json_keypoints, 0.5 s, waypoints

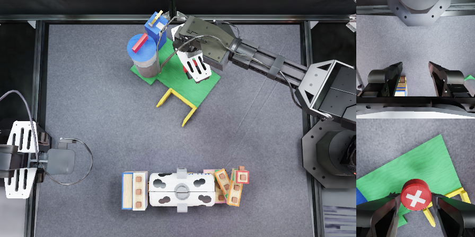R 244 -41 90, -2 -4 -100, -91 -42 3, 41. L -11 306 195, -1 -1 -100, 100 -1 -1, 53. Camera 2 -9 844, 12 0 -99, 0 -100 0
{"right": {"points": [246.2, -36.3, 210.0, 271.8, -27.9, 89.2, 216.7, -53.7, 91.0]}, "left": {"points": [-10.0, 307.1, 315.3, 25.4, 306.0, 195.0, -47.8, 306.9, 195.7]}}

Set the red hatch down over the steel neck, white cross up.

{"right": {"points": [230.2, -31.9, 326.3, 238.2, -27.1, 206.2, 220.7, -36.6, 206.3]}, "left": {"points": [-10.0, 307.1, 315.3, 25.8, 306.0, 195.0, -48.2, 306.9, 195.7]}}
